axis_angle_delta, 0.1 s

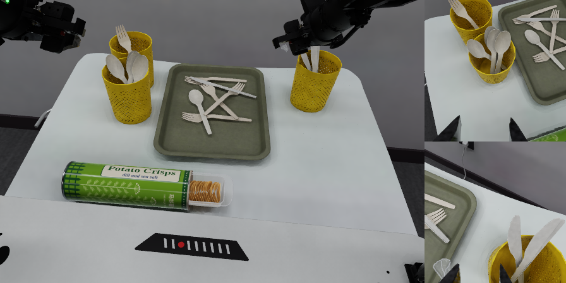R 435 -174 155, 63 17 -75, 39 -91 12, 29. L 263 209 246, 64 -23 -73, -34 -94 0, 35. Camera -166 -13 507, 68 0 -73, 4 -100 3

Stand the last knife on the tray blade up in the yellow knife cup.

right position: 0.5 2.6 -1.6; rotation: -0.50 0.49 0.71 11.1; gripper: 3.1
left position: 0.0 0.0 0.0; gripper: 3.6
